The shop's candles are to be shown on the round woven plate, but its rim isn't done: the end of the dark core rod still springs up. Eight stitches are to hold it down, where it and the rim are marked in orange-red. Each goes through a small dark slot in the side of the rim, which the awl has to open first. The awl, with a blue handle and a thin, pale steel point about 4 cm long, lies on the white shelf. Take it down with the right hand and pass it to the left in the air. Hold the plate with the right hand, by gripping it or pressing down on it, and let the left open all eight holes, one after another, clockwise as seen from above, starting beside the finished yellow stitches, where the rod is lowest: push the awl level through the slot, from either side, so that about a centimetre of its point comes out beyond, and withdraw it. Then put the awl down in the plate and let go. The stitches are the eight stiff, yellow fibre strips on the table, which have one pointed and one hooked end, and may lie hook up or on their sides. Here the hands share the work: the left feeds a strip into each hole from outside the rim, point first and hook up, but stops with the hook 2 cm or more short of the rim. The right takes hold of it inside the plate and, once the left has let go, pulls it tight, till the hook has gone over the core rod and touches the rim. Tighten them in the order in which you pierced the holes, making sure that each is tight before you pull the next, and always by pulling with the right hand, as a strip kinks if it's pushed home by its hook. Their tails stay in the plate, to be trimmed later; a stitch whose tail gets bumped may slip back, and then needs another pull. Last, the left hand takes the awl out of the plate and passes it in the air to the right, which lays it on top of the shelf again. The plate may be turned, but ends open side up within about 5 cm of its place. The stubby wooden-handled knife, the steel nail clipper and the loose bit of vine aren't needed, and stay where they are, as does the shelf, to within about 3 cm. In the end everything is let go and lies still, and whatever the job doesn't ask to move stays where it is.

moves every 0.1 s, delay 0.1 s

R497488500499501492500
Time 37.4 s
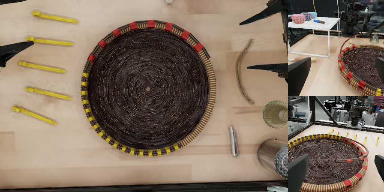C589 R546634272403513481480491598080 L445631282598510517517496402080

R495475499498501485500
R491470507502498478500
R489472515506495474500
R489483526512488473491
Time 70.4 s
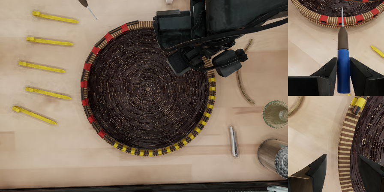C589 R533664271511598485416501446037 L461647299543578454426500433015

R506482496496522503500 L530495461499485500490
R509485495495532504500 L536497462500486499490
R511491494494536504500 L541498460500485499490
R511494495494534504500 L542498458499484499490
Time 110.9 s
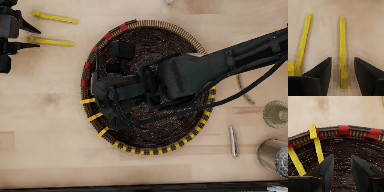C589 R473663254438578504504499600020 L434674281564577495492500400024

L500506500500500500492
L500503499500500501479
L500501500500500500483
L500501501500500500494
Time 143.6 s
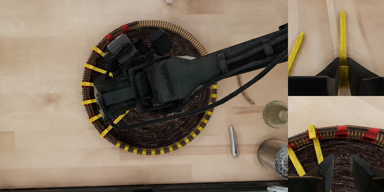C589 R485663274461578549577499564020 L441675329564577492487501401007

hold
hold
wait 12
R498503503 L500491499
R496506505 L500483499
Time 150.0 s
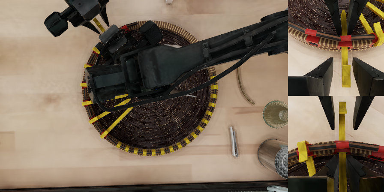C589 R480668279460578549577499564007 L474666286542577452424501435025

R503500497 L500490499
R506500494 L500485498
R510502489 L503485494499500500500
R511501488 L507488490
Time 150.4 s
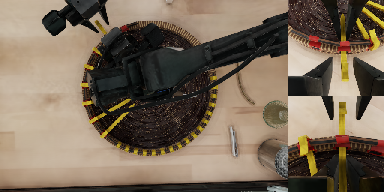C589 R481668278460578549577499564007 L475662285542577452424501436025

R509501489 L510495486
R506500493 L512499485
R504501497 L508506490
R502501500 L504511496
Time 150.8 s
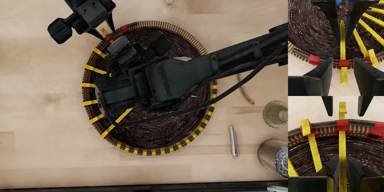C589 R485668274460578549577499564008 L479660279542577451424501436025

L501511500
L500508500
R504500497 L500504500
R506500493 L499502500
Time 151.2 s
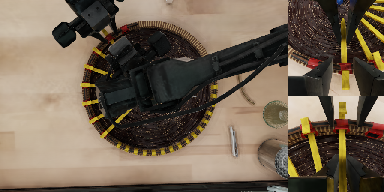C589 R485668273460578549577499564008 L480663279542576451423502436025

R507500491 L498502500
R507500491 L498502500
R506501494 L498502500
R503500498 L498502500
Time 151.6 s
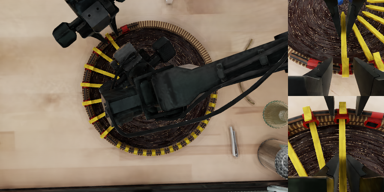C589 R487668271460578549577499564008 L480663279542576451423502436025

R501500498500500500514 L499502500
R502500499500500500507
R501499499500500500505 L497492504
R501499501 L495484506
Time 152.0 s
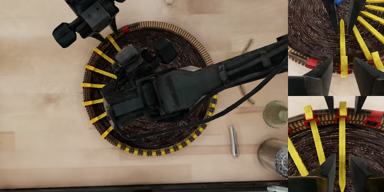C589 R488667270460577549577499564015 L479662279542576451424501435025

R500492500 L485484520500499499500
R501487500 L477488532500498498500
R503487504500504499500 L471497543500494499500
R504490509500509500500 L470501547500491500500
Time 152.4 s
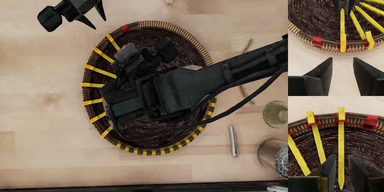C589 R488664270460577549577499563015 L472659289543577453426500433025

R507496513499515500505 L470503549500489499500
R508500516499517500505 L472503549501489499500
R508503514500515499505 L471502551501489499500
R506503510500511499500 L468503554500489499500
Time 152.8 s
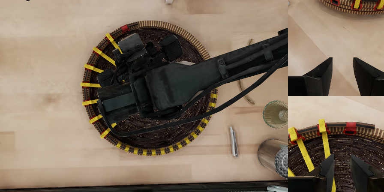C589 R491662275471578556588499547019 L459660308549577460437500423025

R503501505500506500500 L467503555500488499500
L468504554501488499500
L471503551501489499500
L472503548501490499500
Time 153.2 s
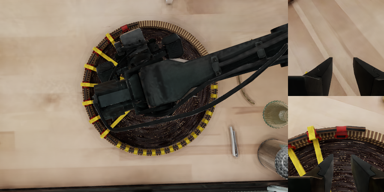C589 R492662277475578558592499540020 L446662330556577469451500413025

L472504547500490499500
L472505548501489499505
L483509531501493500505
L495513513
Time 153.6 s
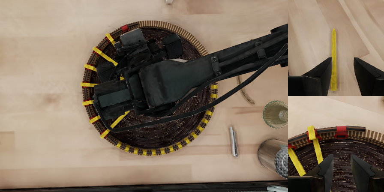C589 R492662277475578558592499540020 L433666349560577478465501406029

L501508502
L501501502
L501498501
L501498501
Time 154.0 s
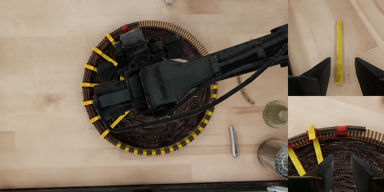C589 R492662277475578558592499540020 L433668349560577478464501407029

L501498501
L502499502
L501498502
L501499500
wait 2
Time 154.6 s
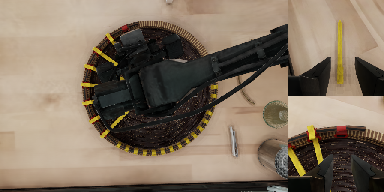C589 R492663277475578558592499540020 L433668349560577478464501407029

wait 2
L501508502
L503516503
L503517502500500500493
L503514501499500500493
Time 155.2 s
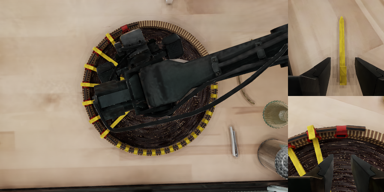C589 R492663277475578558592499540020 L434672350560577478464502407028

L501509500499500500488
L500506499500500500492
L500503500500500500480
L500502499500500500483
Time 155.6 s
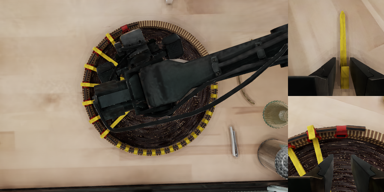C589 R492663277475578558592499540020 L435675350560577478464501407012

L500501500500500500493
L500500499500500500494
L500500499500500500494
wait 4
R499503503 L500492500
R498506505 L499483500
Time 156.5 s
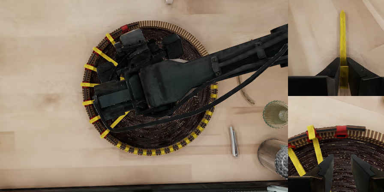C589 R492663277475578558592499540020 L435675350560577478464501407007

R496510510 L506475495500503500494
R495511511 L511473490500506500494
R495509512 L524482479501513500494
R496506510 L534493469500519500494
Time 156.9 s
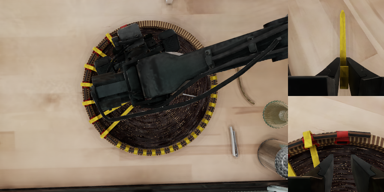C589 R490667282475578558592499540020 L439665346558577472457500410007

R497504507 L542498462500523500494
R498501504 L544498461500524500494
R498501503 L545497460501525500494
R499500502 L546497460501525499494
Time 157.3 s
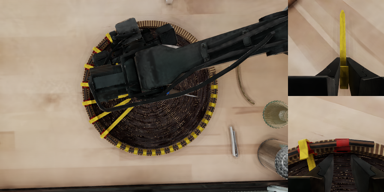C589 R489667284475578558592499540020 L457665330546577455429501429007

L543497461500524499494
L540497464500523500494
L533500468500517500494
L527502470501512500494
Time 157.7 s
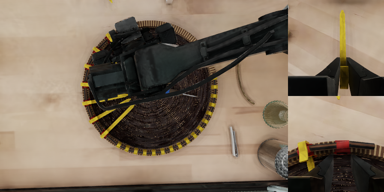C589 R489668284476578558592499540020 L472664315530576443411501455007

L517505479500506500494
L509504486
L503503494
L501502497
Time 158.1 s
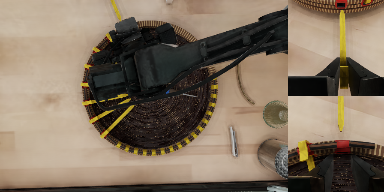C589 R489668284475578558592499540020 L477666309527577442409500459007

hold
hold
hold
R500500501 L503499496501500499494
R499500500 L504499491
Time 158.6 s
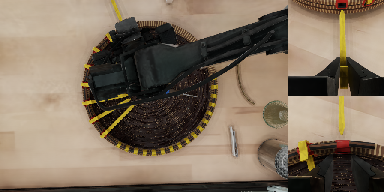C589 R489668284475578558592499540020 L477666308527577442409501459007

R499500501 L506500488
L506500487
L508499483
L509500479
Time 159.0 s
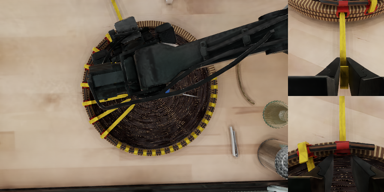C589 R488668284475578558592499540021 L480666303527577443409501459007

L511500475
L511500475
L509499480
L507500485
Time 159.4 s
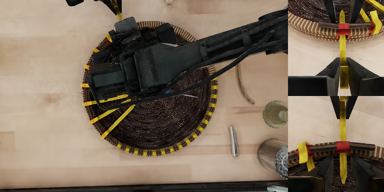C589 R488668284475578558592499540021 L484666293527577443409501459007

R500500499500500500492 L504500493
R500499499500500500492 L501499498
R500499499500500500482
R500500500500500500486
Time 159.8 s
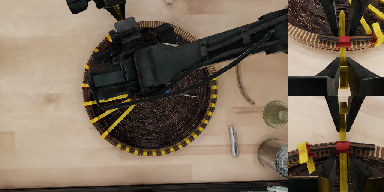C589 R489667284476578558592499540008 L485666291527577442409501459007

R500501499500500500493
R500500500500500500494
R500500500500500500494
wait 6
L500499500500500499519
L500499501500500499519
L500498500500500500515
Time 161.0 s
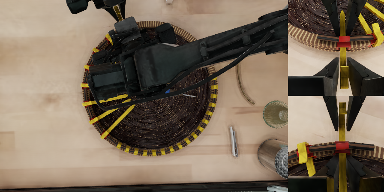C589 R488668284475578558592499540008 L485666291527577443409502459016

L499497500
R502500496 L499491499
R504500491 L498485498499499500500
R506500486 L501485494
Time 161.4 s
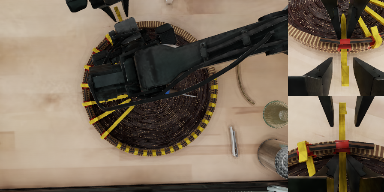C589 R489668283475578558592499540008 L485663291528577443409502459024

R507500484 L504489489
R506500487 L507495484
R505500492 L508500482
R503499497 L505507488
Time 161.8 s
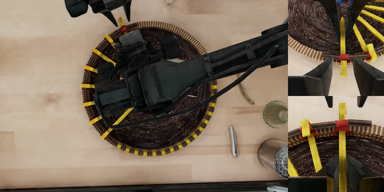C589 R491668277475578558591499540008 L487659285528577442409502458024

L502511494
L500511499
L500508500
R502500496 L500505500
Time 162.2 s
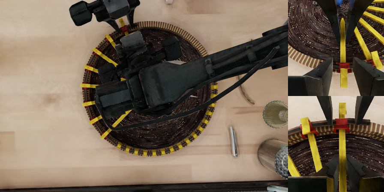C589 R491668277475578558592499540008 L488662284528577442409502458024

R503500491 L499503500
R504500490 L499502500
R504500490 L499502500
R503500494 L499502500
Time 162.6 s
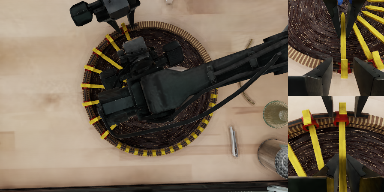C589 R493668274475578558592499540008 L488663284529576442409502458025

R502500497 L499502500
R501500497500499500514 L499502501
R501500497500499500508 L499502501
R501499498 L498487502
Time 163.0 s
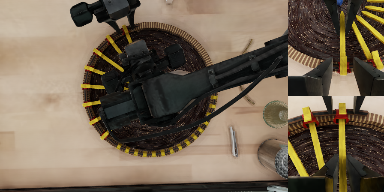C589 R494667273475578558591499541016 L488663283529576442409502458025

L497473503
R501491500 L499478502
R500483499 L501490500
R504471491 L502498499
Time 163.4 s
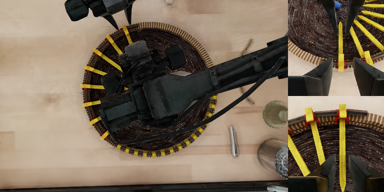C589 R494664273475578558591499541015 L487657285528577443409501457025

R509462481 L502498499
R515456485500488500500 L502498500
R520455494500477499500 L501498500
R521456503500468499507
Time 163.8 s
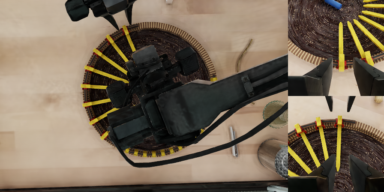C589 R499648268467578553584498554015 L487657285528577442409501458025

R523455505500465499507
R525453508500461499509 L507501489500491500500
R527451509500459498506 L514502478500483501500
R526452508500460498508 L524506464500470502510
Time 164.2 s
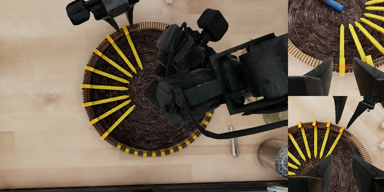C589 R508628271447580529546499589025 L490657280534577446415501448025

R526455507500462499506 L530506457500463501510
R522463506500469499506 L534506450500458501512
R517470505500474499500 L533506451499457501507
R509484502500486499500 L529509454499461502509
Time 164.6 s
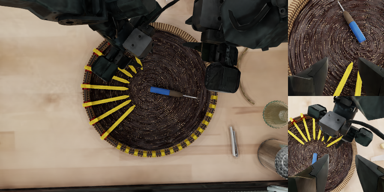C589 R516613274441581503503499600033 L503660262554580472454501411039

R503495500500496500500 L528509456500466501506
L519511471500481501500
L513510481500493500500
L506507494
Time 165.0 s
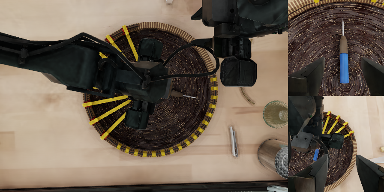C589 R517611274441581500499499600033 L511665249558580490482501402045

L502502499
hold
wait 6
L501509500500500500496
L501518500500499500500
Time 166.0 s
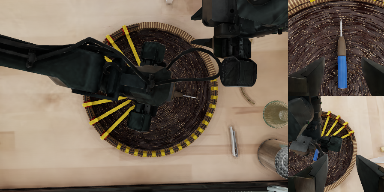C589 R517611274441581500499499600033 L511667249559581490482501402044

L501519500499499500487
L501515500500500500489
L500509499500500500486
L500506500500500500491
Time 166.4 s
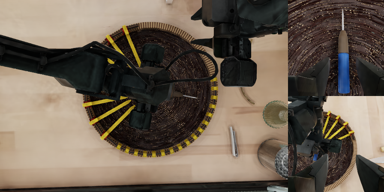C589 R517611274441581500499499600033 L511673249558581491483501401029

L500503500500500500471
L500500500500500500475
L500500499500500500487
L501500500500500500487
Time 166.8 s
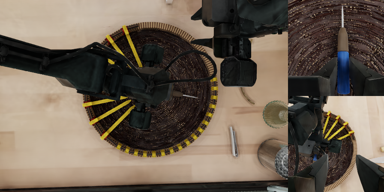C589 R517611274441581500499499600033 L511674249558581491483501401014

L500500500500500500487
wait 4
R500500500506492500500 L500492500
R500500500512484500500 L500484500
R500500500520472499500 L500472501501501499490
R500500500525466499500 L499466503502502499490
R500500499527462500500 L495464509510508497490
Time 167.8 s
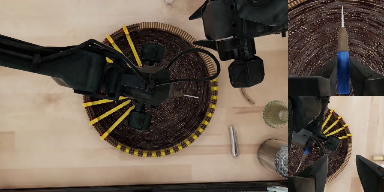C589 R517611273442581499472480594033 L511667249558581491483501402014

R500500499527463500500 L492467516517513494490
R500500500530459500500 L489470523524518492490
R500500500533455500500 L487471524526521492490
R500501500535452500500 L486469526529523491490
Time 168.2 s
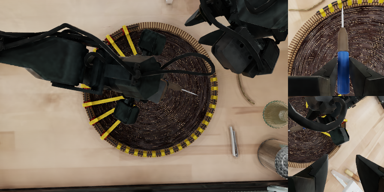C589 R517611273442582498425448541033 L507652257564577499461532414014

R499503499536451499500 L486467528531524490490
R498503499531458499500 L486465528531525490490
R497504499526465500500 L486467528531524490490
R497505500518476500500 L486469527530523491490
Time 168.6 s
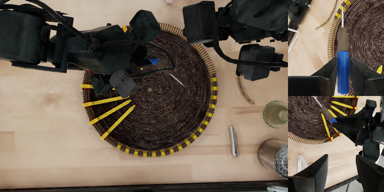C589 R516612272443582498420445476033 L502640266573568504444563446014

R495507500513482500500 L487470525528522491490
R488517500509488500500 L492476521524519493490
R481526500507489500500 L497483518521517494490
R482527500506491500500 L505494510512509496490
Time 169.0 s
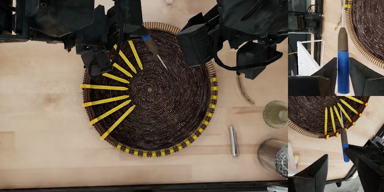C589 R512619272443582499431452446033 L498629276582557503443582494014

R485522500505493500500 L511504503504504498490
R492511499503496500500 L509504500
R497504500 L503501501
hold
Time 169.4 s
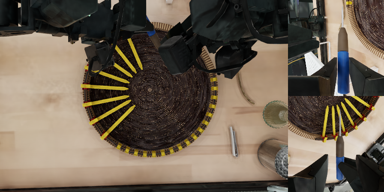C589 R508624272444583499435454440033 L501630277583556502444583499014

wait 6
R494510501
R489519501501499500500
R487522502501499500493
R487518500501499500493
